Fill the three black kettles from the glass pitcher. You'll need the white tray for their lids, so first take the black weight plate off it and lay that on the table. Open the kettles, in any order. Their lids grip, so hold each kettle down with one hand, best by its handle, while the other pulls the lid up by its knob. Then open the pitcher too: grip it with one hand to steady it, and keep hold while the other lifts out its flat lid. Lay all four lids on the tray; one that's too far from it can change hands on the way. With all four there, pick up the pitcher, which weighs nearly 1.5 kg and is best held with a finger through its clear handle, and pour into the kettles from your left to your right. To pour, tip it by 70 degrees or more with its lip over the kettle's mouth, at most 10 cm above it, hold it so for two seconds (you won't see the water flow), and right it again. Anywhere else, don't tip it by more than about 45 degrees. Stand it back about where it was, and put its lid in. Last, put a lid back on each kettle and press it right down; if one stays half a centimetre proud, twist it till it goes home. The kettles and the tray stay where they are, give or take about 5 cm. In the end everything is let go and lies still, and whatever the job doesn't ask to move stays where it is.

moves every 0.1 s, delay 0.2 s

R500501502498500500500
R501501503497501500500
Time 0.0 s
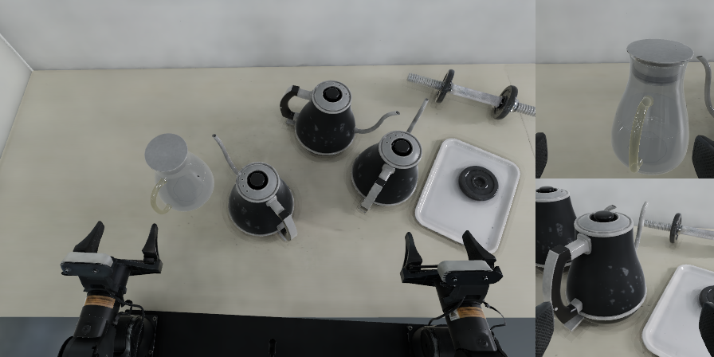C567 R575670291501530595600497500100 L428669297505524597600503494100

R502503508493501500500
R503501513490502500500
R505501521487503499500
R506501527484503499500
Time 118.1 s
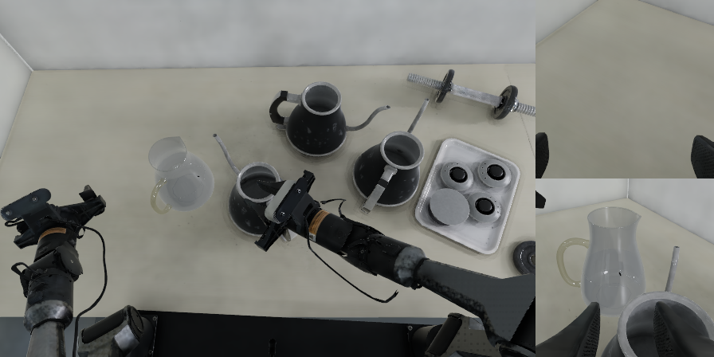C567 R487663310423535554556497583037 L391673312461557572588499548098

R469495498
R468496498501498501500
R464498496
R457500495501498501500
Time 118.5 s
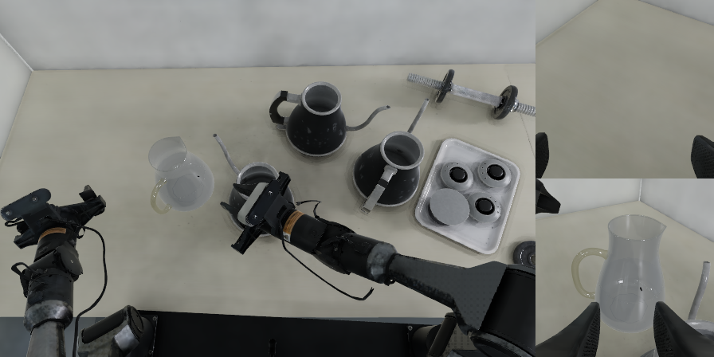C567 R474664309421535551553496585037 L391673312461557572588499548098

R468498496
R468500497500498501500
R465502496500498502500
R458504495500497502500
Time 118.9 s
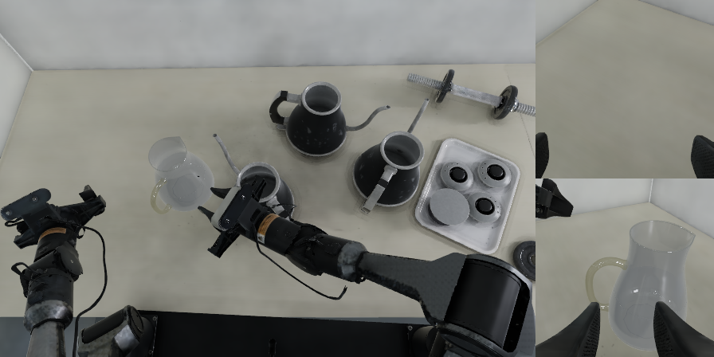C567 R464666308420535549551495586037 L391673312461557572588499548098

R469502496
R470505498
R468510499500499502500
R463514499500499503500
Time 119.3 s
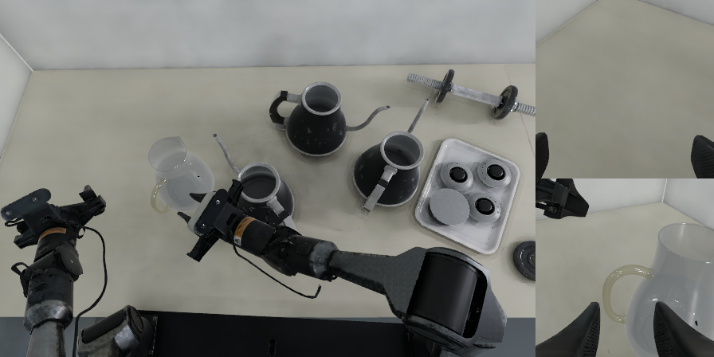C567 R454670306419536547549496587037 L391673312461557572588499548098

R473507500500499503500
R479506503501500504500
R483506505501501505500
R484507506500501506500
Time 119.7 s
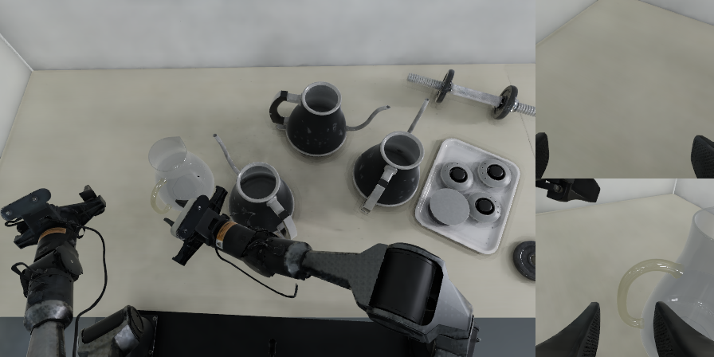C567 R446678306419537545547496588037 L391673312461557572588499548098

R486507504500501506500
R487503504500500506500
R488498503501500505500
R490496503501500505500
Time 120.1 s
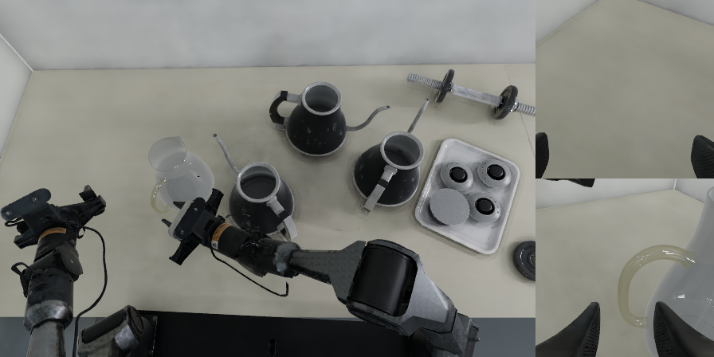C567 R442686307419536545548498588037 L391673312461557572588499548098

R491495504501500505500
R491495504500500505500
R491495504500500505500
R492494503501500504500
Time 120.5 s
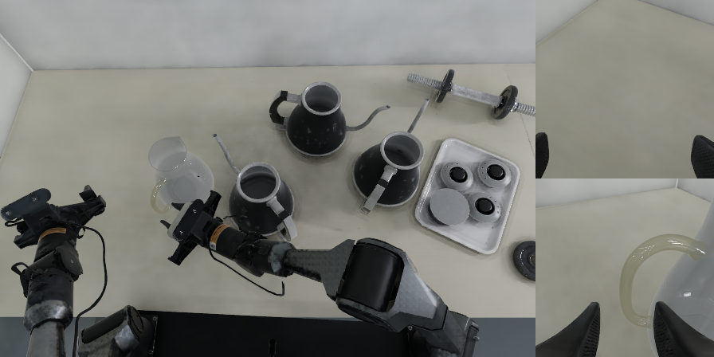C567 R441688308418536545547498588037 L391673312461557572588499548098

R493492504501500504500
R494489503501501504500
R495488503501501504500
R495487503501501504500
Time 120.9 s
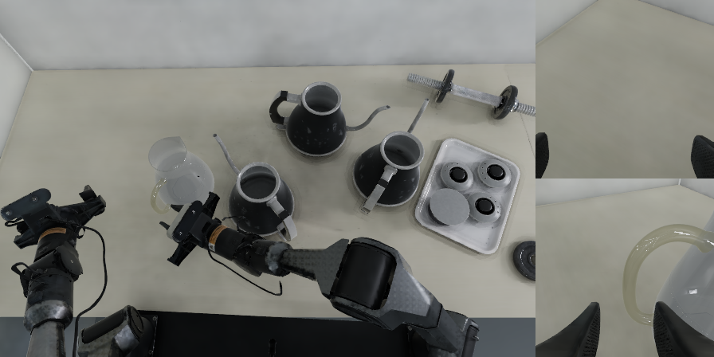C567 R440690308418536544547499588037 L391673312461557572588499548098

R495487504501501504500
R495487504501501504500
R497490503501501504500
R498494502
R499497501
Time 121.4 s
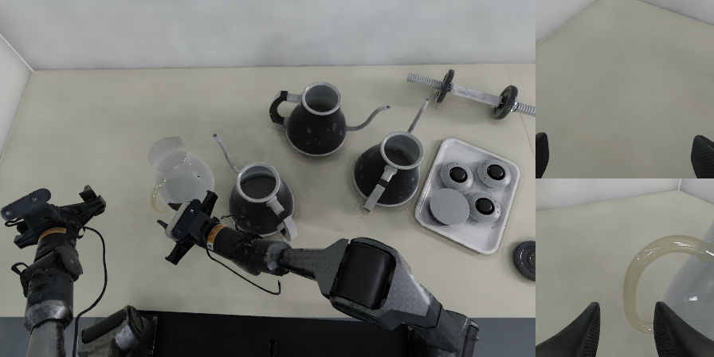C567 R439688308417533545547499588037 L391673312461557572588499548098

hold
hold
hold
R496501502
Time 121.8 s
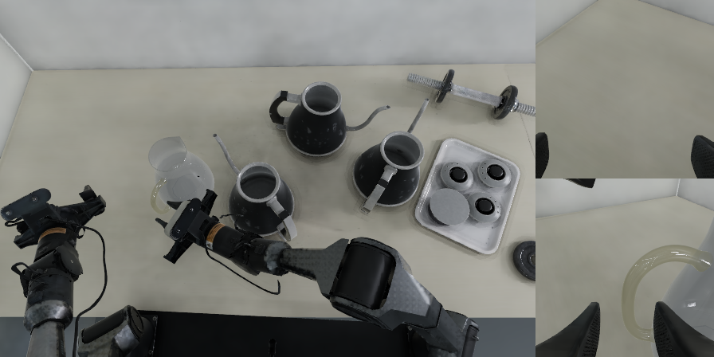C567 R439687309417532546548499588037 L391673312461557572588499548098

R491502504
R483505509500502499500
R478509512499504499500
R479512511499503497500
R481514509499501497500
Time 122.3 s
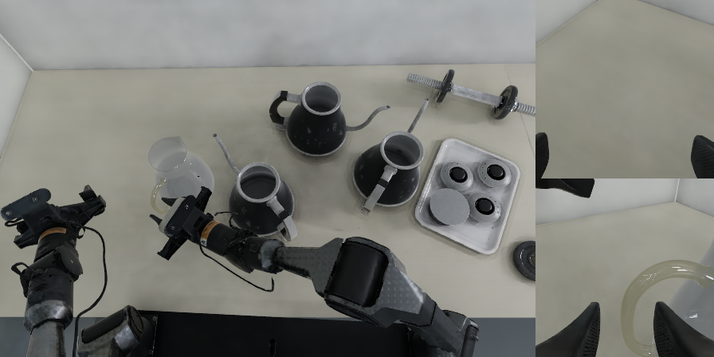C567 R434686312417529548550500586037 L391673312461557572588499548098

R485512505500500497500
R487510503500499497500
R493508501500499497500
R497506499499499497500
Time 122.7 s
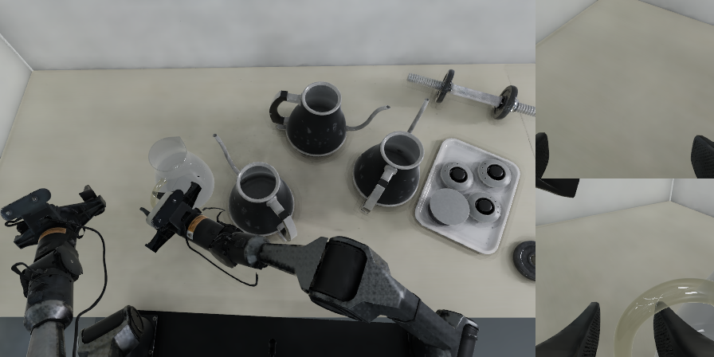C567 R428689316419530550552500585037 L391673312461557572588499548098

R499506498
R500505498
R500505498
R501505498
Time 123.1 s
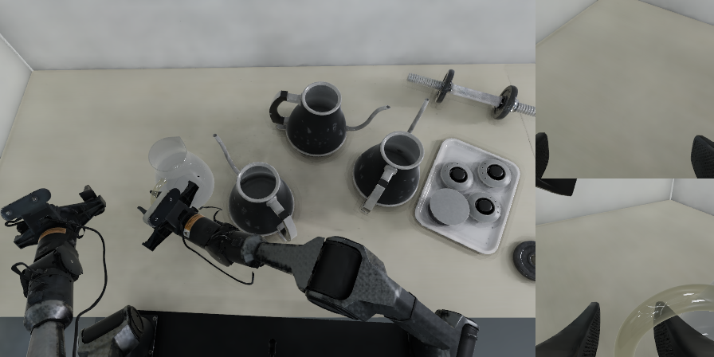C567 R427689316419530549552500585037 L391673312461557572588499548098

R500504498
R500502499
R500502499500500500463
R500500499500500500463
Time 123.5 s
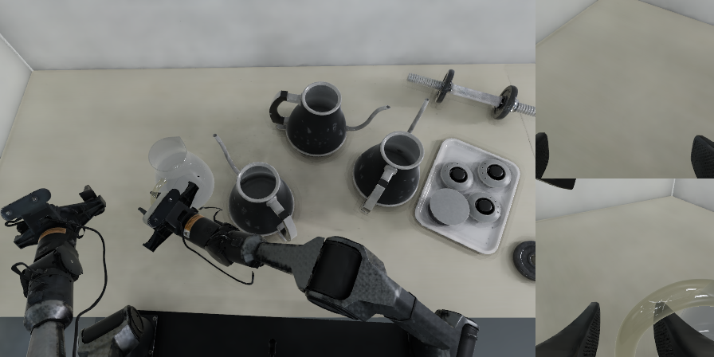C567 R427690316419532549551500586037 L391673312461557572588499548098

R500500499500500500478
R500500499502499499487
R500499499504498498487
R500499499504498498487
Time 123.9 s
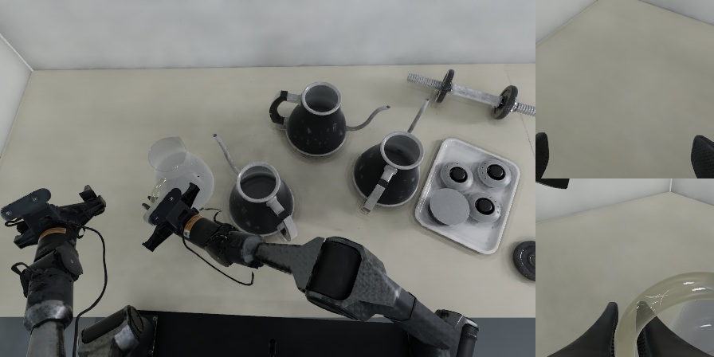C567 R428691316419533549553504585013 L391673312461557572588499548098

R499490500505498500490
R498481501506498501490
R497469502507499502490
R497456502508499504490
R497452503507499504490
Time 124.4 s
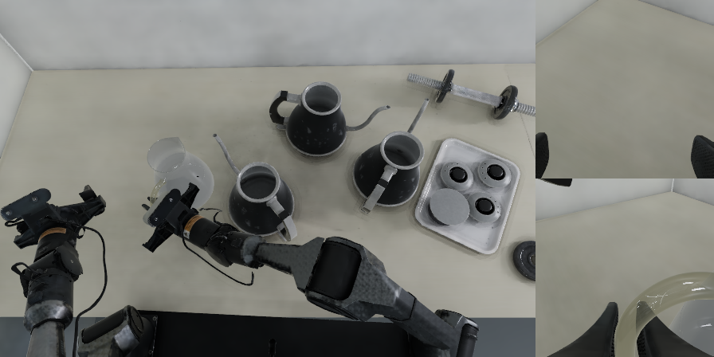C567 R427691315419533549552502585013 L391673312461557572588499548098

R497448504507500506490
R497448505507500507490
R496448506508500509490
R495448506508500510490
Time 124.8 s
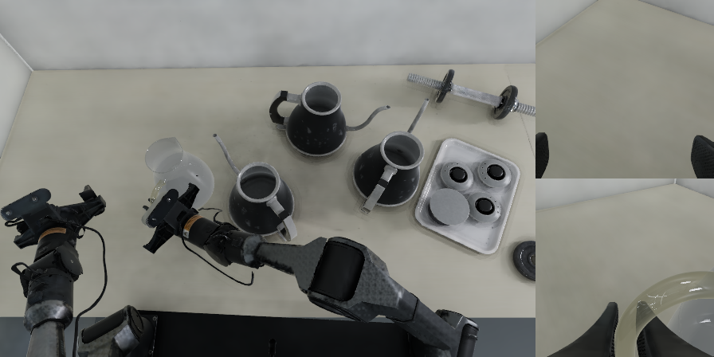C567 R428691314420538547551501586013 L391673312461557572588499548098

R495448506508500510490
R494448505508500510490
R494448505508500510490
R495451505508500510490
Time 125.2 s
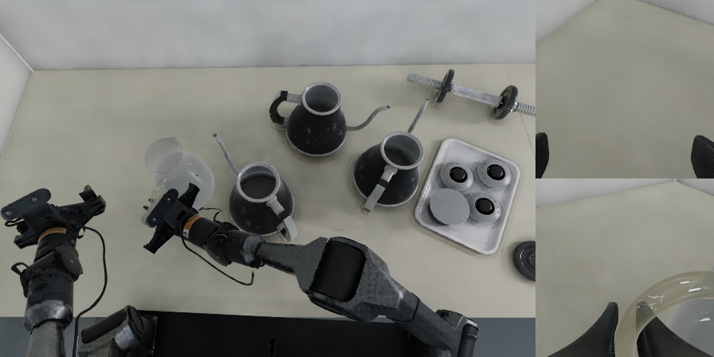C567 R428691314421539547551501586013 L391673312461557572588499548098

R495453506508501510490
R494455506508501510490
R494458506509500509490
R494459506509500509490
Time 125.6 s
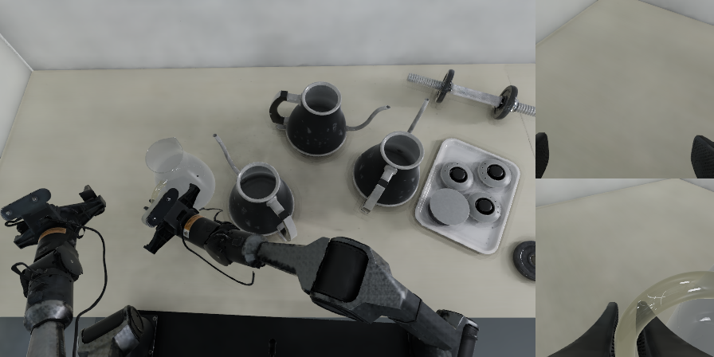C567 R429691314421540546551502586013 L391673312461557572588499548098

R494460506508500509490
R494462505507500508490
R496467503506500506490
R498475501504500504490
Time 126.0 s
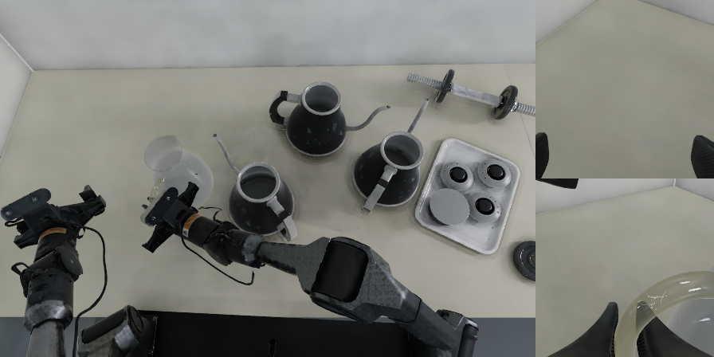C567 R427687315419534548551500586013 L391673312461557572588499548098

R500481500502500503490
R501484500
R501484500
R501484499
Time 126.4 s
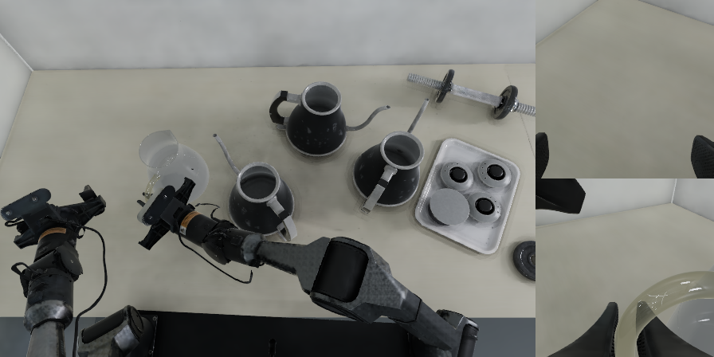C567 R427685316419532549551498586013 L391673312461557572588499548098

R501484499
R501484500
R501484500
R501484500
R501483500
